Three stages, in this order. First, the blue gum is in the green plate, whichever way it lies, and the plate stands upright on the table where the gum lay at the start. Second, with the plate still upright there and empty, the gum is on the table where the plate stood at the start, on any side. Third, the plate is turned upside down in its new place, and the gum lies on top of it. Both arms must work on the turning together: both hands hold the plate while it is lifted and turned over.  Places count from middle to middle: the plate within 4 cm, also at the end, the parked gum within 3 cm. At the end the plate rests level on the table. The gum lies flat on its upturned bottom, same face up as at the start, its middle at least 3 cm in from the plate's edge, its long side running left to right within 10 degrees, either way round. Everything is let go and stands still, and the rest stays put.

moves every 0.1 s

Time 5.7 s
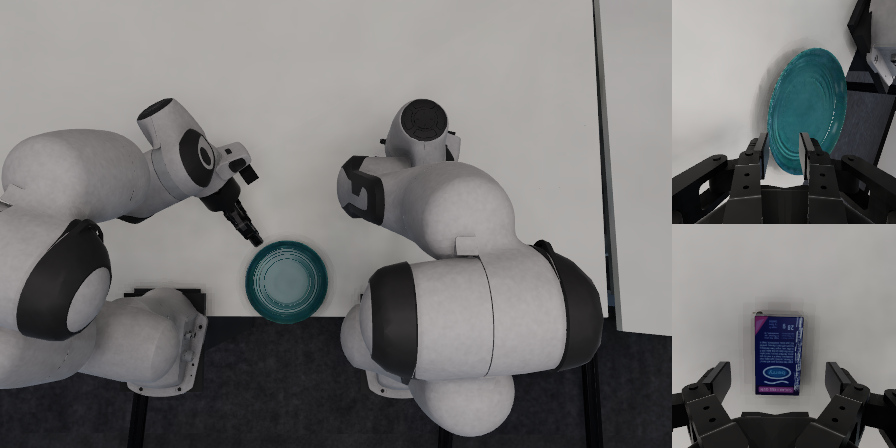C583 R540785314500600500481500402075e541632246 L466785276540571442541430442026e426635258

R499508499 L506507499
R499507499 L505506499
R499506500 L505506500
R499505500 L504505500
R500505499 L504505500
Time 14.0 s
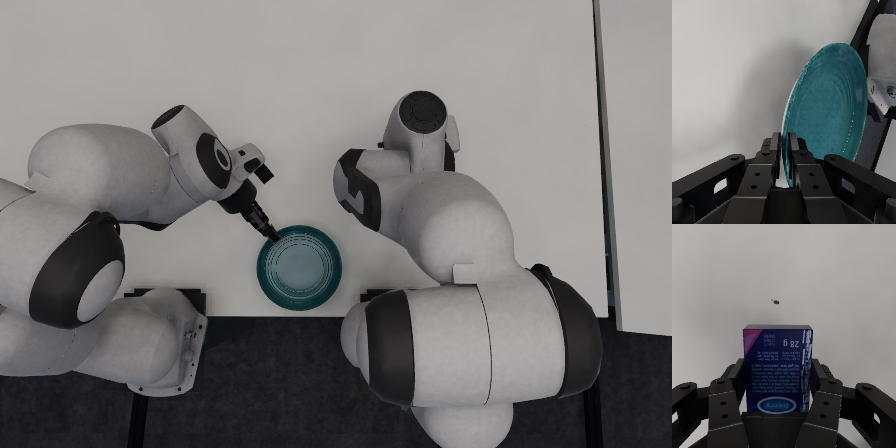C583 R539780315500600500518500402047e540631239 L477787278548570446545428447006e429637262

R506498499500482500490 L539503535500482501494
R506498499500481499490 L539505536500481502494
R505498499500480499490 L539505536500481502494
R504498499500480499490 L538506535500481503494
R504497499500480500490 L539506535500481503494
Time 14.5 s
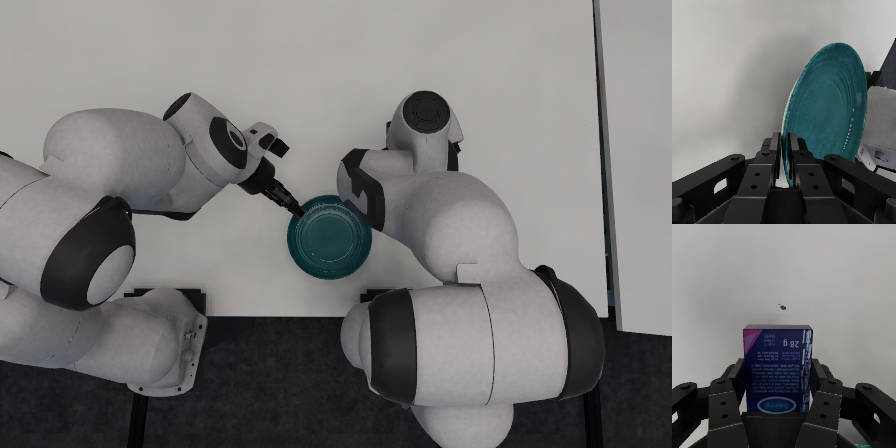C583 R540780315500600500538500407047e541631239 L490787291558569457554428457006e431640267

R505497499500480500490 L540506536500481503494
R505497498500480500490 L540505534500482503494
R505497498500480500490 L540505535500481503494
R504496498500480500490 L541506535499481503494
R504496498500481499490 L539506534499481503494
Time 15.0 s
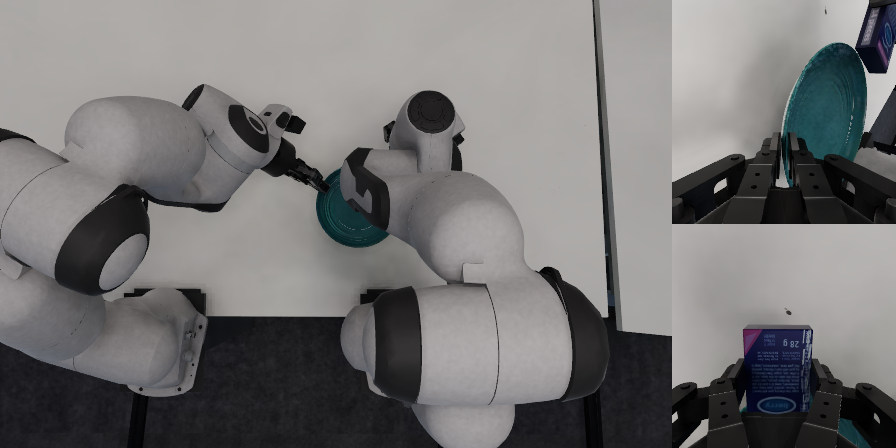C583 R542780315500600500557500418047e542631239 L502787304565569469562428469006e434643272

R504496498500480499490 L539507534499481503494
R504496498500479499490 L540508535500480503494
R504495498500480500490 L537508532500481502494
R505495498500478500490 L531516525499484502494
R506495498500476500490 L525525520499488503494
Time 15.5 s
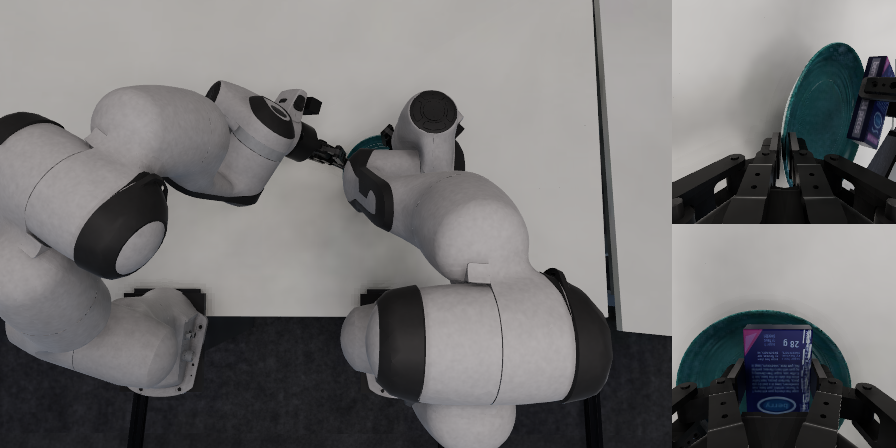C583 R543779315500600500574500433047e542631239 L514788316570569482566427481006e438647277

R506494497500474500490 L516527512499491503494
R506494497500473500490 L511527507499494503494
R505494497500472500490 L507521503500496503494
R505493497500472500490 L505516502501497503494
R505493497500471500490 L504511502502497503494
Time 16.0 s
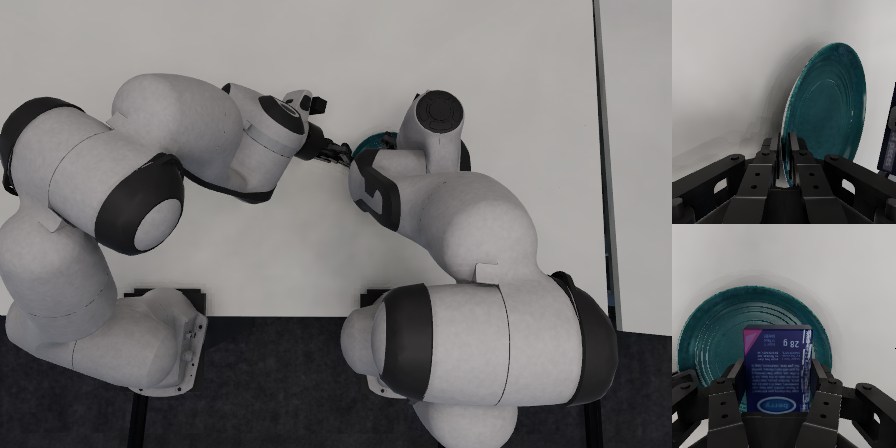C583 R545779315500600500591500459047e544631239 L517795318570569483567427485006e440652283

R505493497500471500490 L504508501502497502494
R503493496500479500490 L503505501502497502514
R502494496499487500490 L503504500502497503512
R500494496499493500490 L503504500502497503512
R500495495499495500490 L502504500502497503500
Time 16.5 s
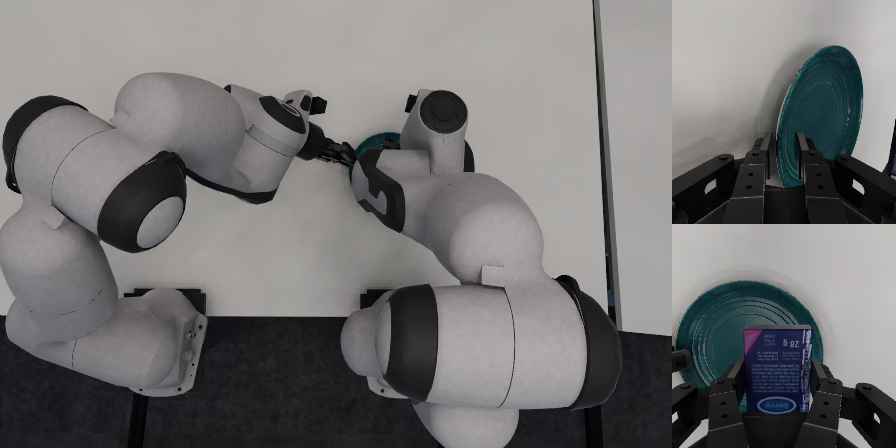C583 R546779316500600501597500477047e544631238 L517796319570569484568428486019e441653283

R500495495499496500490 L502503498501498502500
R500495495499496500490 L501503498
R500495496
R499496497 L498501501
R499497498 L498501502
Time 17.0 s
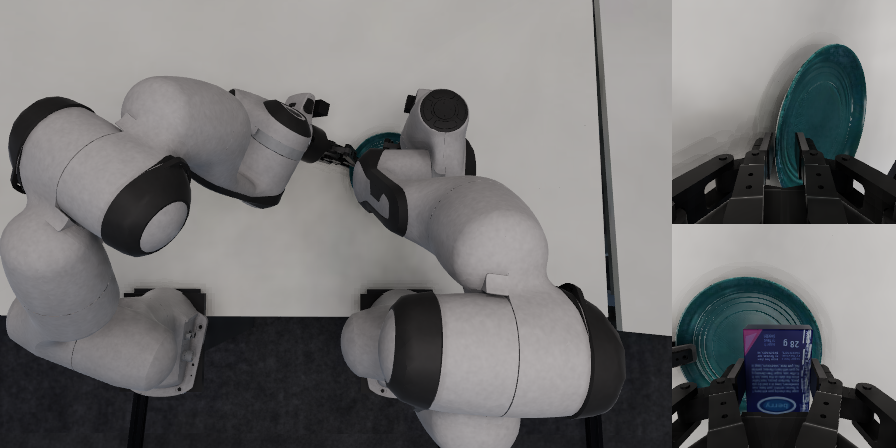C583 R546778315500600500598500480047e545631237 L518797318569570486569429486019e442653283

R499499498 L498501501
R500501498
R492509499 L495493501
R485516501 L490486502
R480528503 L484479503500501500507
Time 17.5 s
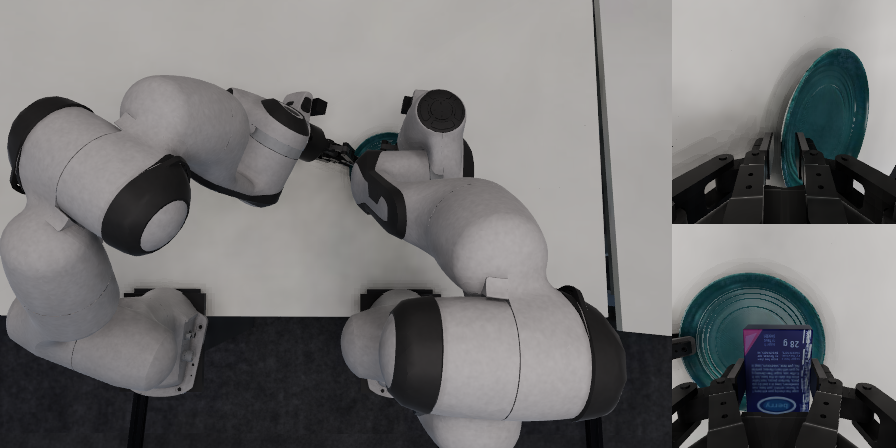C583 R544778314500600500598500482047e545631238 L516797320569571487570429486020e442652282

R478538506 L480473502500501500507
R482545506500503500490 L474470500498502503510
R486549506500504499490 L470469497495503506505
R492545506500503499490 L465470497492504511510
R496539507 L462472497491504515506
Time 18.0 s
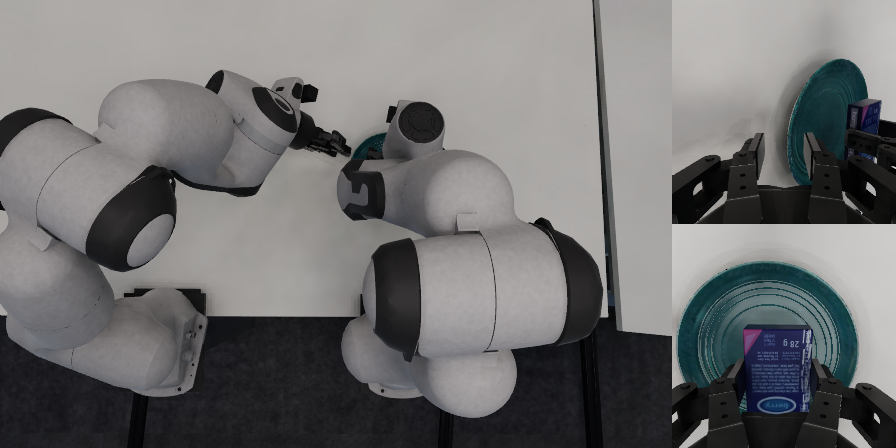C583 R539790314500600500598500481047e541633252 L509790324563576485574435485035e439648277

R498531509 L461474497490504519511
R499524510 L460476496490504520507
R499518510 L461477494490504521512
R500515510 L461478494490504522507
R500511509501502500519 L471483492492503516500
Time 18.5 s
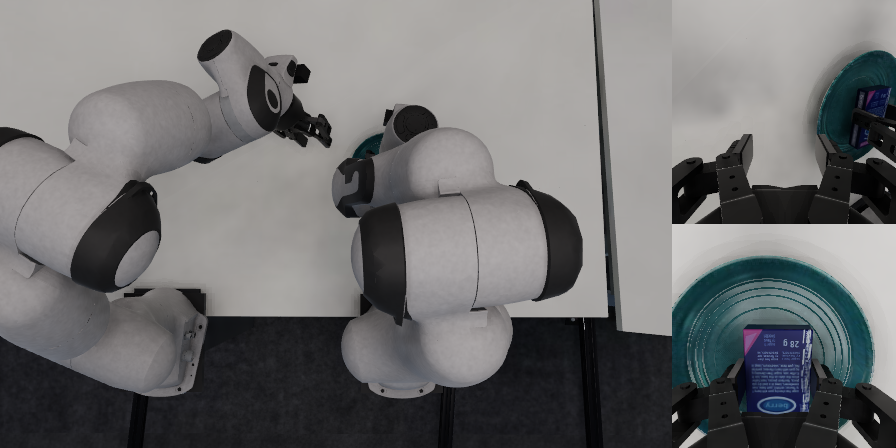C583 R539795314500600499598500481047e539636261 L496784326543587474587453485051e436643272

R500509508501502500519 L482488492494501510500
R500508508502502500519 L490493491496501506500
R500508507502502500512 L493496490496501504500
R500508507 L493496491496501504500
R500508505 L493496492496500503500
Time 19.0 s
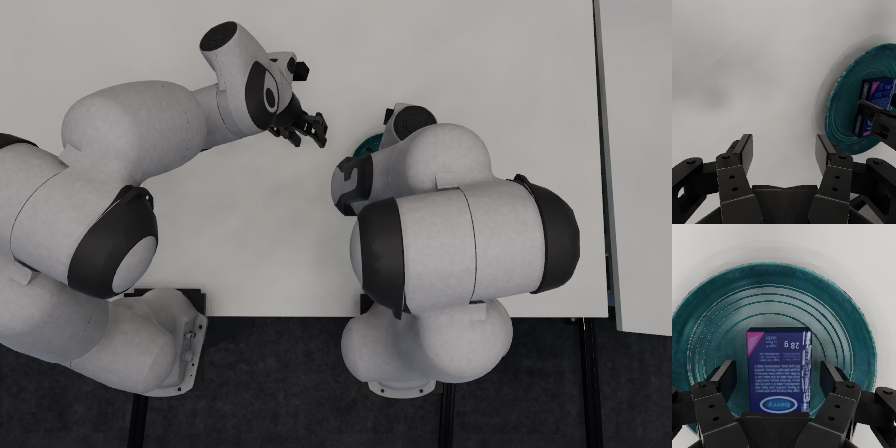C583 R539796315500600500598500480066e539636263 L494783325538588472589457486051e435642270

R501506504 L494496494497500503500
R501504503 L496496496
R500501502 L498496498
L499498498
R499498500
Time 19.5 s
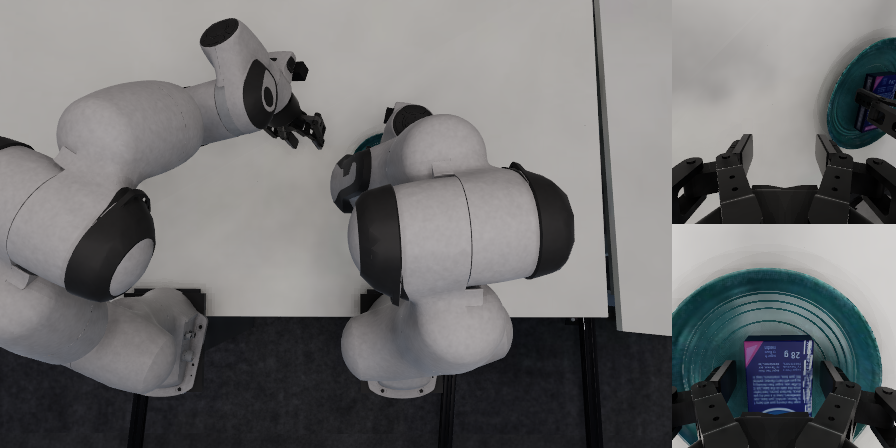C583 R539798316500600500598500480066e538637265 L493781325536588470590458487051e435642269

R499497499
R500483499 L499501499
R500468499 L499501499
R500464498
R505457494500500503500
R510454490500501506500
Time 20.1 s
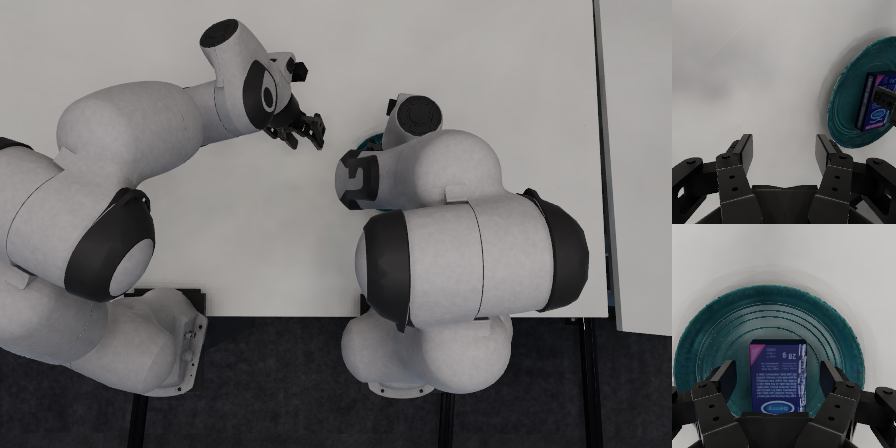C583 R540791319500600501598501480066e541635257 L493782324536588469590458487051e435642269

R518462484501500512489 L514502497499501504500
R524470480502500517489 L528503494498502508500
R522480479503500518493 L536503493497502509500
R522487479503499520493 L547504494496503510508
R520491480503498521493 L551507495495503511508
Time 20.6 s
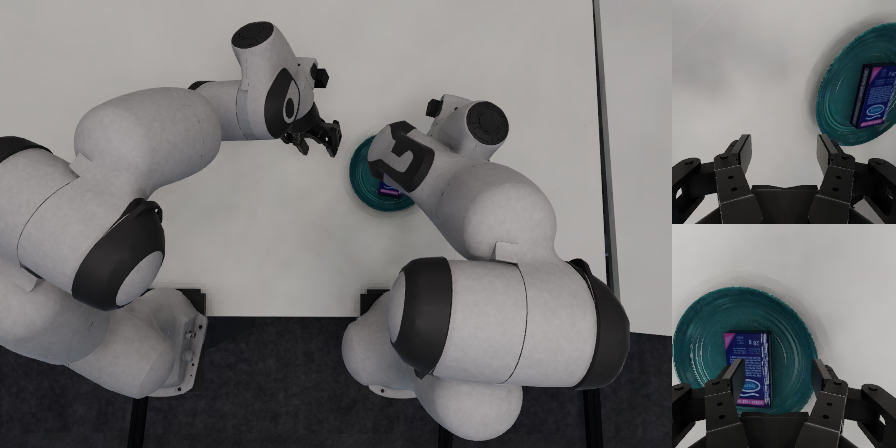C583 R552782316483598505596518479051e548632244 L501781320526591467593468485056e439642268

R515492483503498520495 L547510499495502511506
R516492486503498521492 L549512500495502512500
R517490490504498522492 L550513500495502512500
R515490494504498520495 L546513501495502511500
R519490494504498521493 L548513501495502512508
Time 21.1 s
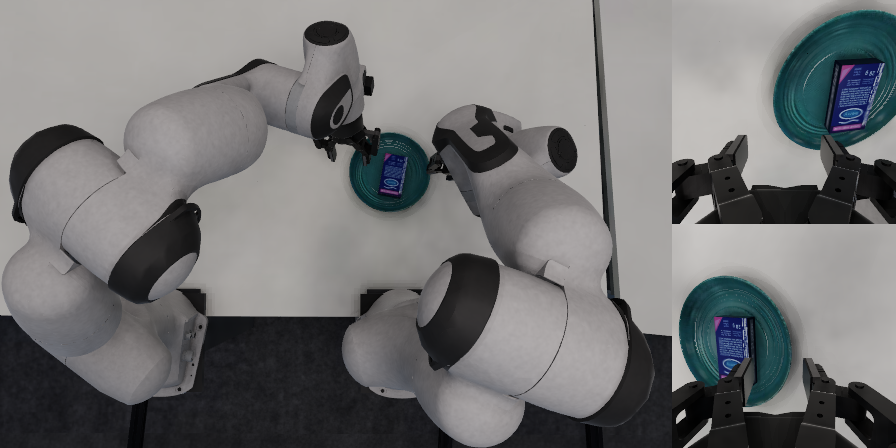C583 R562780311461591510589540481040e553632241 L516781316511592462597481483061e448648272

R520492494503498520493 L547513501494502512508
R522495493502498519493 L545513502495502511506
R516498494501498514500 L535512504496501508500
R513499494500498512496 L531512505496501506500
R509499494499498511500 L526511505497501506500
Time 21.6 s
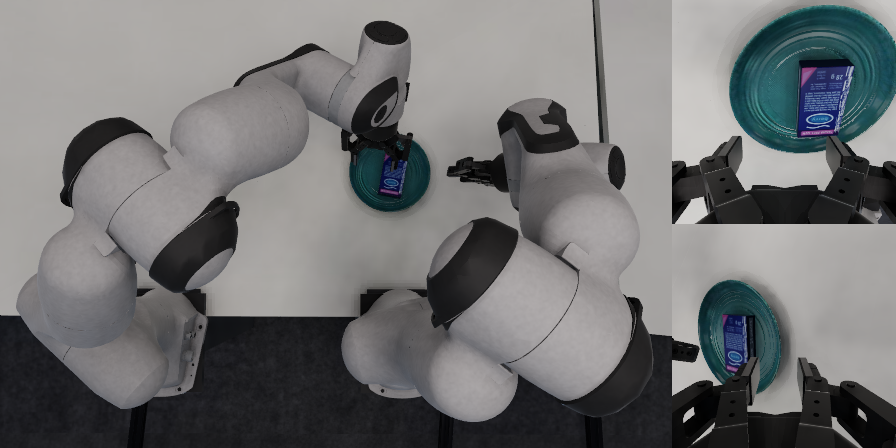C583 R570778309445583514581556483030e555633246 L528783314499590457598492481068e457655275

R507499495499498511500 L525510505497501506500
R507498495500498510500 L524509504497501505500
R505499495500498508500 L520509504498500503500
R503498495499499507500 L518509504498500502500
R501498496499499507500 L516509504498500502500
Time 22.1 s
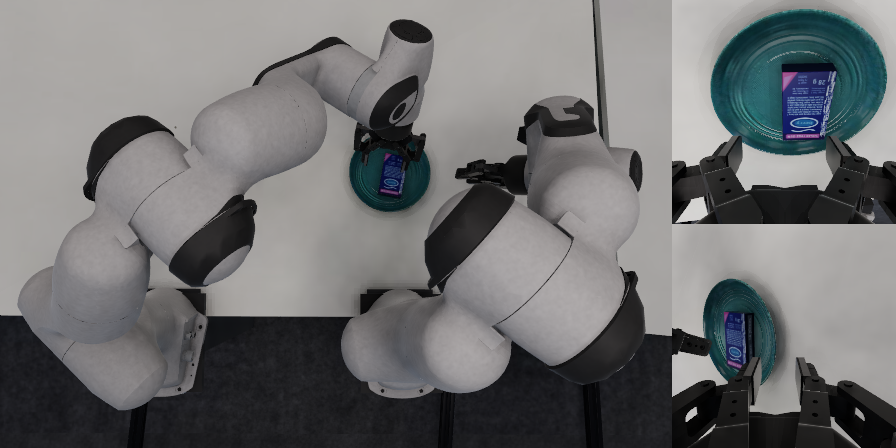C583 R573779308440578514577562484029e554635254 L533783314494590456598497481068e461659277

R501497496500499508500 L516508503498501503500
R502496496500499508500 L517508503498501503500
R502497495500499507500 L517508502498501503500
R502497495500499506500 L516509502
R499496496500499506500 L513509503
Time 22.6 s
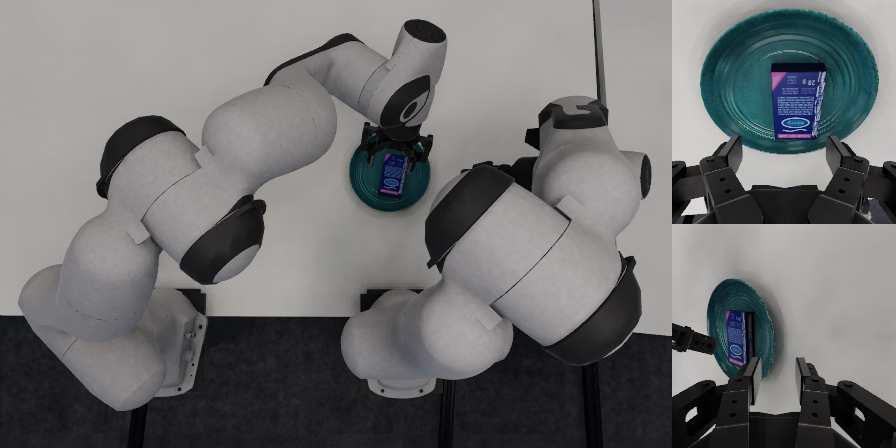C583 R576779308436576515574565485029e555636258 L536783313491589455598500480068e463662277

R497496497499499505500 L511508504
R496496498499499505500 L509508504
R495496498499499504500 L508507504
R495496498500500504500 L508507504
R494496497500500504500 L507507503
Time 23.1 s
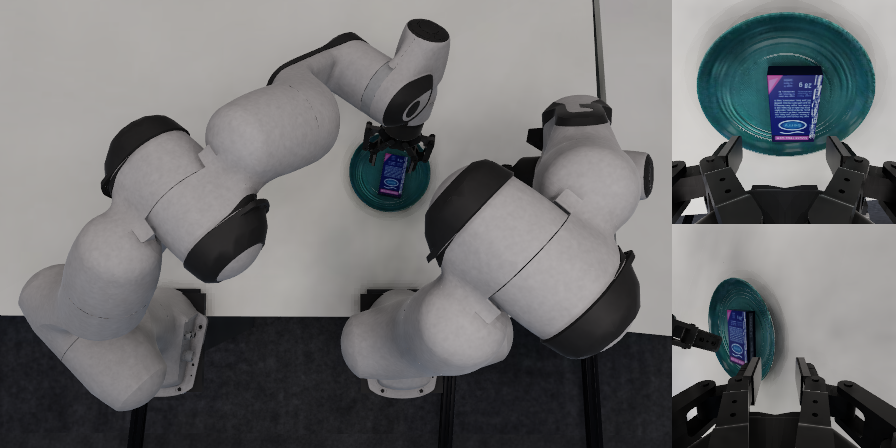C583 R576778308435575514573567485029e555636260 L536784314491589455598500480068e464663278

R495497497500500503500 L507506503
R497498498 L505505502
R498499499 L503503501
hold
hold
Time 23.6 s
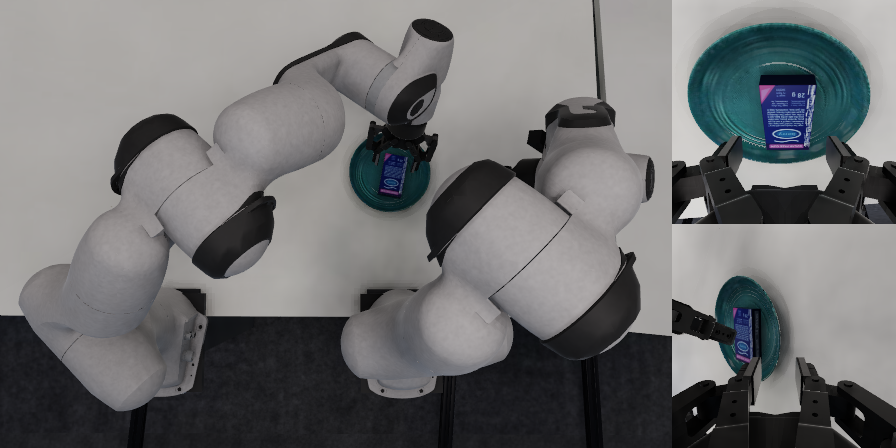C583 R575778307433573515572568485029e555636260 L538786314490588454598500480068e465666279

L499497500
L499498499
L499498499
L499498498
L499498498
L499498498
L499498498
L499498499
L499498499
L499499499
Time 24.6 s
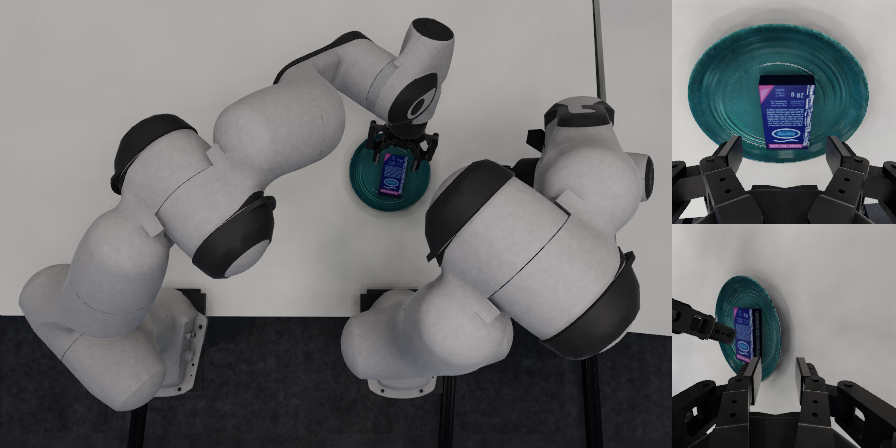C583 R575778307433573514572568485029e555636260 L538786315490588454598500480068e465666279

L499499499
L498500498
L498500498
L498500498
hold
hold
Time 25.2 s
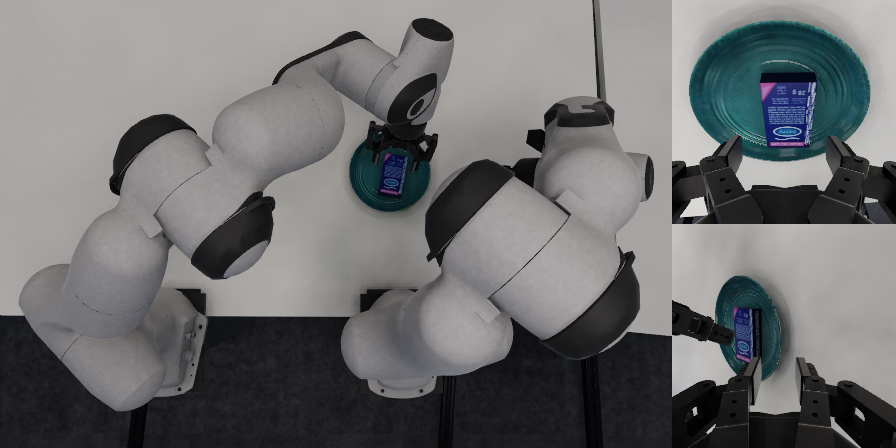C583 R575778307433573514572568485029e555636260 L538785314490588454598500480068e465666279

hold
hold
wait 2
L502515496
L503529491
L503529492
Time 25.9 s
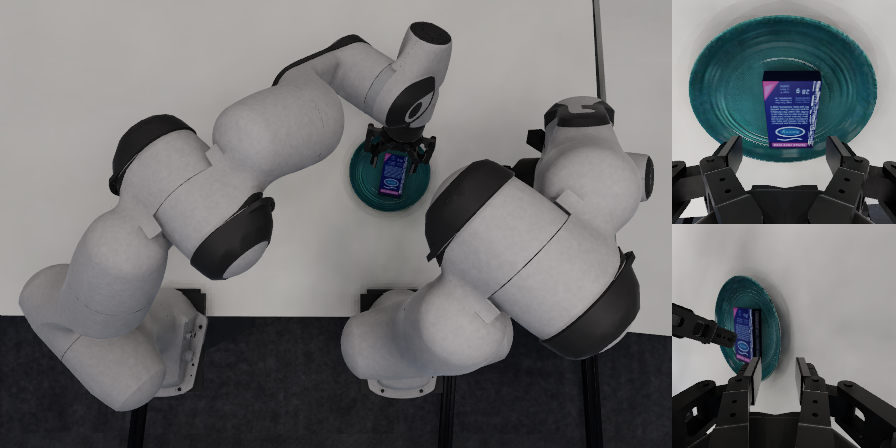C583 R575778307433573514572568485029e555636260 L537788313490588454598501480068e465666279

L505534494
L507535498
L507530501
L508525502
L508517503
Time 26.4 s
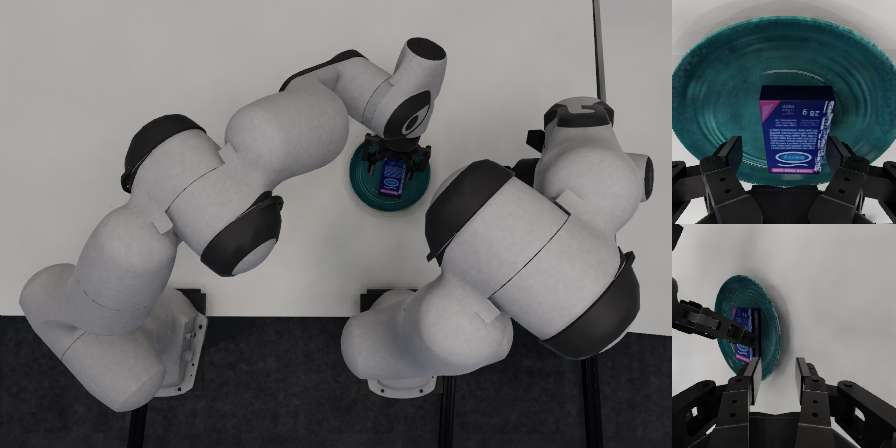C583 R575778307433573514572568485029e555636260 L536796311489588454598502480068e467669280

L509511503
L510507504
L510506504
L509506503500500498460
L507506502499500498460
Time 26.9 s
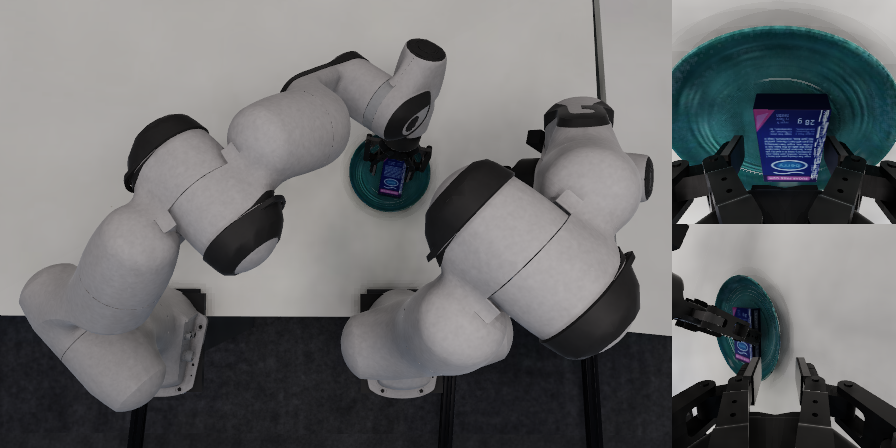C583 R575778307433573514572568485029e555636260 L537798311490588454598501481060e468670280

L505505501499500499460
L503503501499500499460
L501501501500500500460
L499501500500500500460
L499501499500500501460
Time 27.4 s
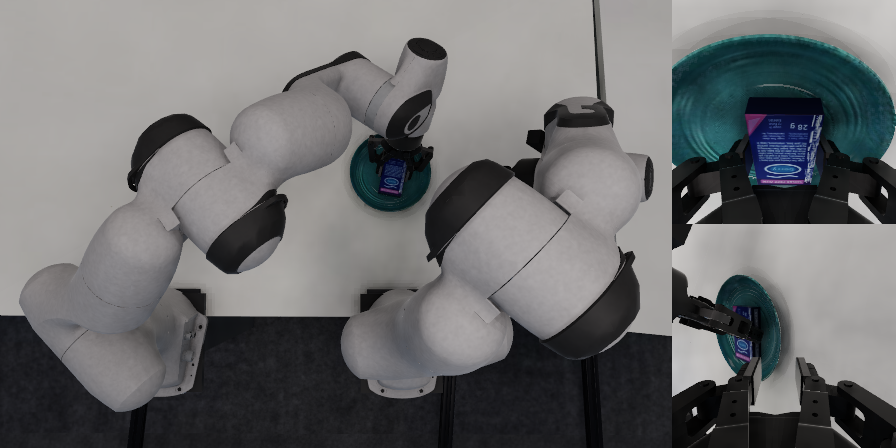C583 R575778307433573514572568485029e555636260 L539798312491588454598500481048e468671281

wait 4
L499489499
L499476499
L499461499
L497447499
L496452498
L494462498
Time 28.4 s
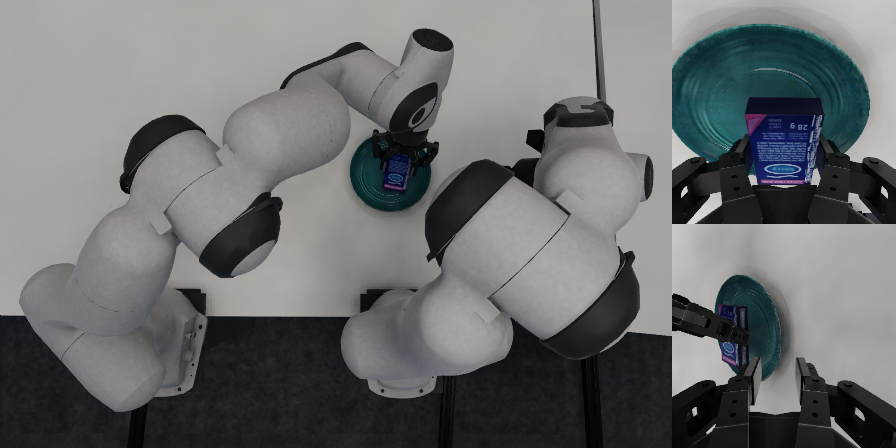C583 R575778307434573514572568485029e555636260 L540790313492589454598498480048e467668279

L492475497
L491485495
L490489495
L491490496
L492491497
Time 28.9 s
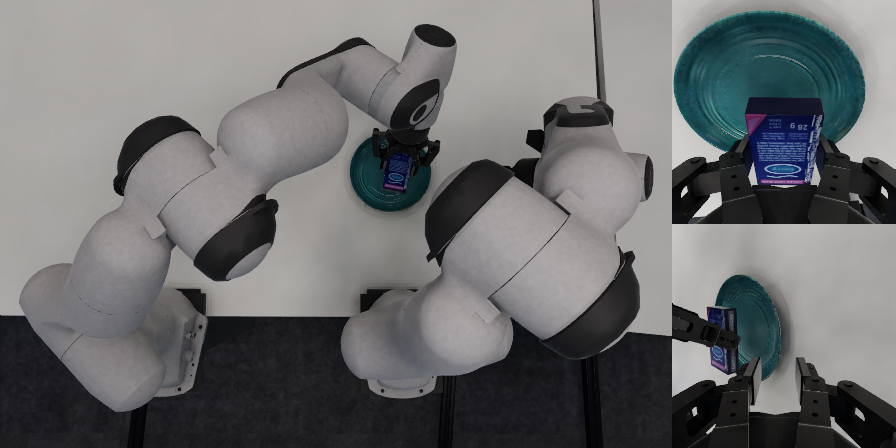C583 R575778307434573514572568485029e555636260 L540786312491588453598500480048e466666278

L494493499
L495496500
L497499501
L498501502
L499503502
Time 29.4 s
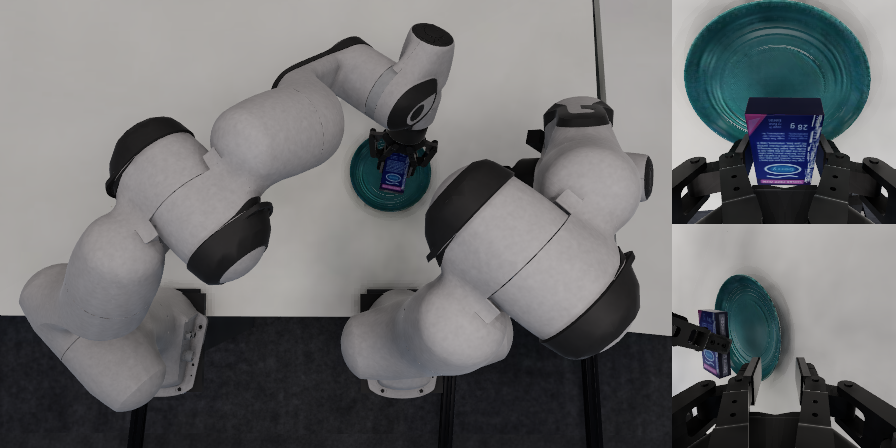C583 R575778307434573514572568485029e555636260 L538784311491588454598500481048e465664277

L500503502
L501502502
L502502502
L502502501
L503502501
L503502501
L503502501
L503502501
L503502501
L503502501
L503502501
L503502501
L503501501
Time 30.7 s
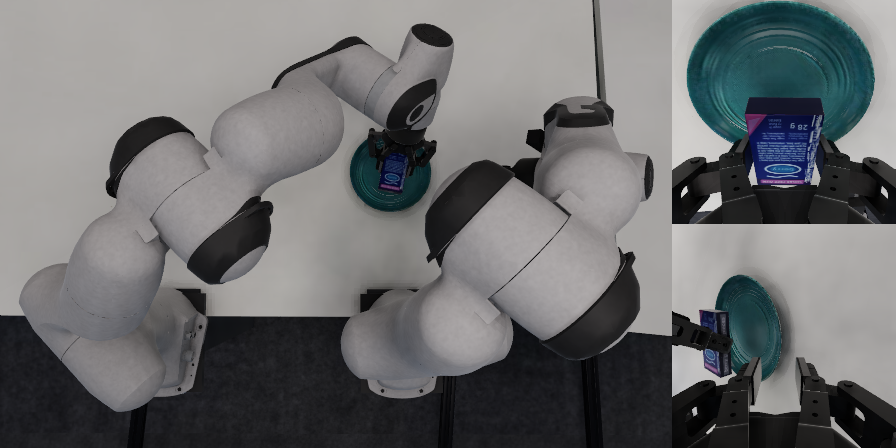C583 R575778307434573514572568485029e555636260 L538785312490588454598501481048e465664277

L503501501
L502500501
hold
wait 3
L489500489500502500490
L478501478500503500490
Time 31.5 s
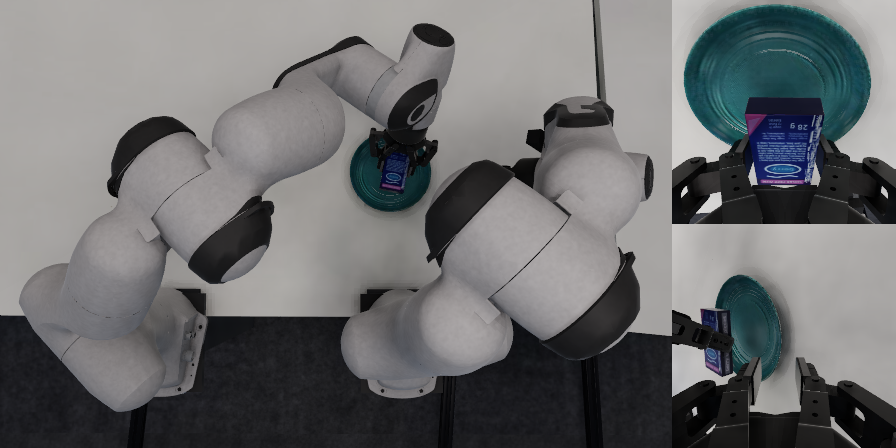C583 R575778307434573514572568485029e555636260 L538785311490588454598500480048e465664277

L468501468500505500490
L468498470500504500490
L463494467500504499490
L460492465501504499490
L456491461501505499490
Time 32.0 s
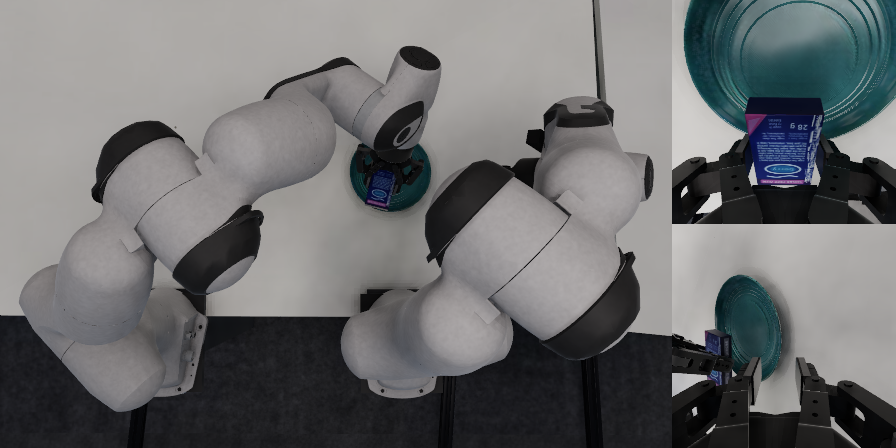C583 R575778307434573514572568485029e555636260 L530788302488588454597500475048e462659274

L462491466501504499490
L460492465501504499490
L459492464501504499490
L455493461501504499490
L462493467501503499490
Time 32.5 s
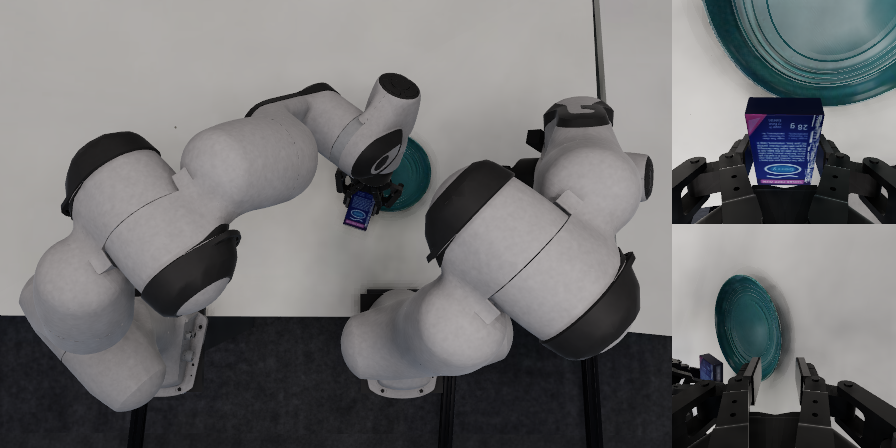C583 R574778307433573514572568485029e555636260 L519788291485588455595501469048e457651268

L461493466501503499490
L460493464500503499490
L457494460500504499490
L463494467
L463493465501503499490
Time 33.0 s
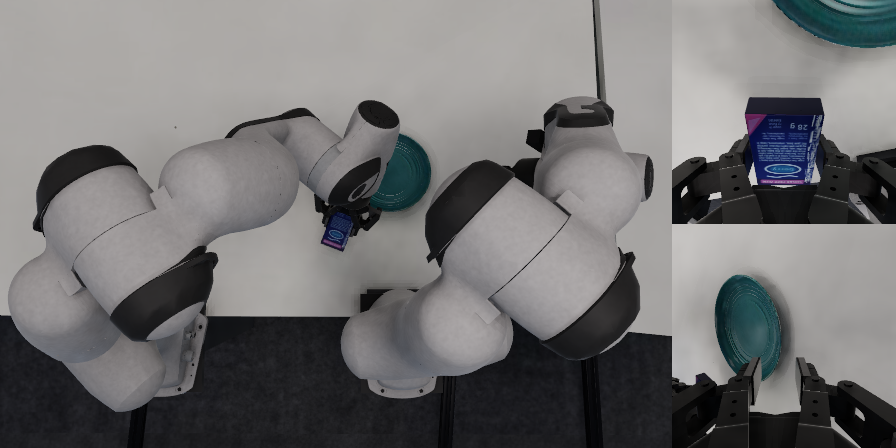C583 R575778307433573514572568485029e555636260 L508788281482588456593501464048e452645263

L462493464501503498490
L458493460500503498490
L464493466
L463494465500501498490
L463494464500502498490
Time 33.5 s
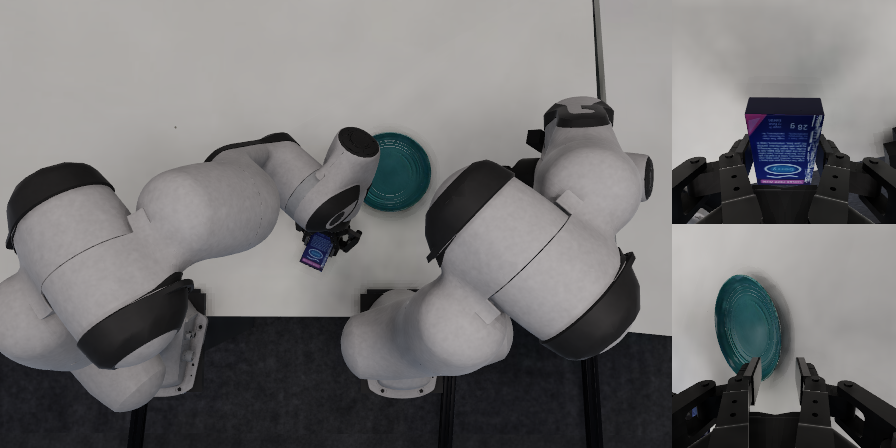C583 R575778307434573514572568485029e555636259 L498788271479588457591502458048e447641257

L459494460500502498490
L466494466
L465498466500501498490
L464503466500502497490
L464506466500502497490
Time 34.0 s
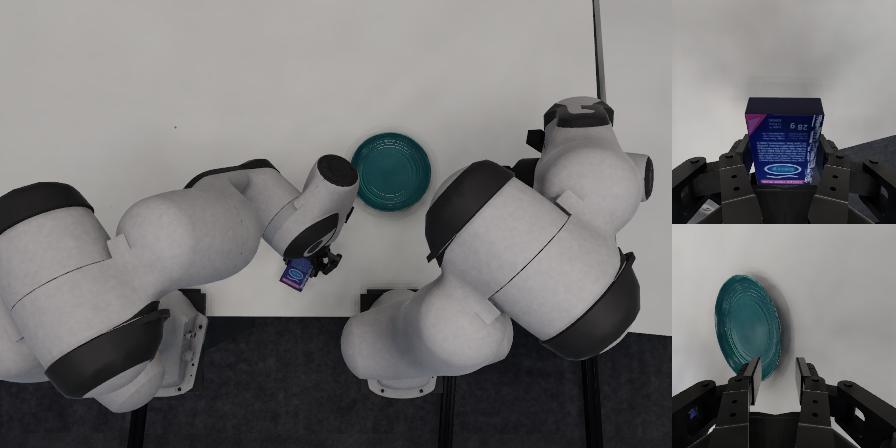C583 R575778307434573514572568485029e555636259 L488789260477588458589501454048e443637251

L469516472
L476524479
L484523487
L489521491
L493516493
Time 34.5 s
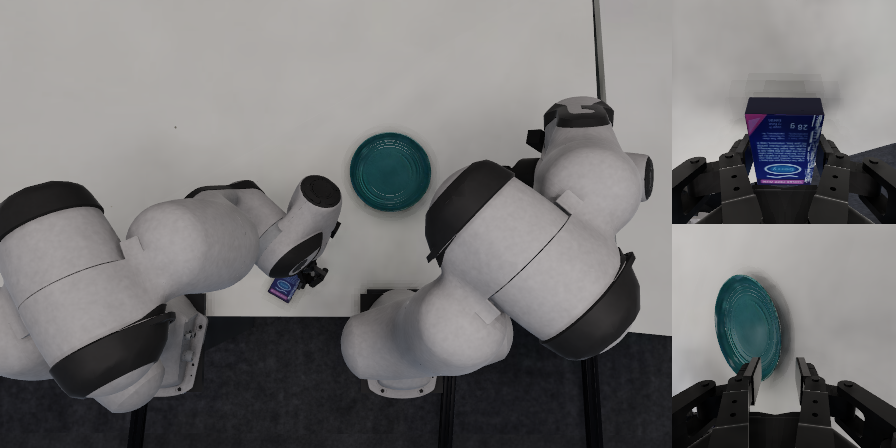C583 R575778307434573514572568485029e555636259 L482796255477589459588501452048e445638252

L494512493
L495508494
L496505494
L497503495499498500519
L497501495499498500519
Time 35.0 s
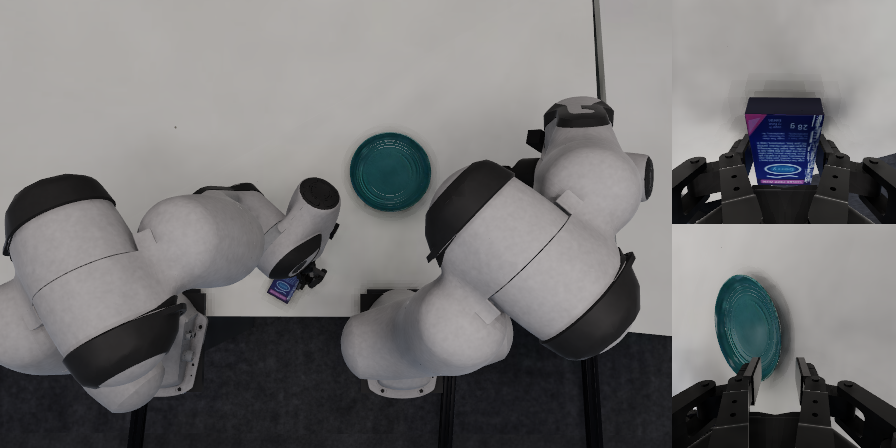C583 R575778307434573514572568485029e555636259 L482798255477588459588501452051e447640254

L497501495499498500519
L497501495499498499513
L497501495
L497501496
L496501497
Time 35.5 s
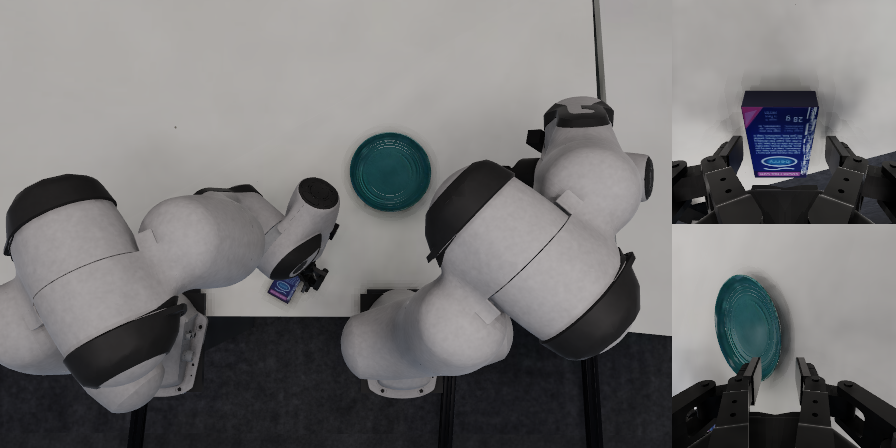C583 R575778307434573514572568485029e555636259 L482798254478588458588500453067e447640254

L496500498
L496500499
L497499500
hold
hold
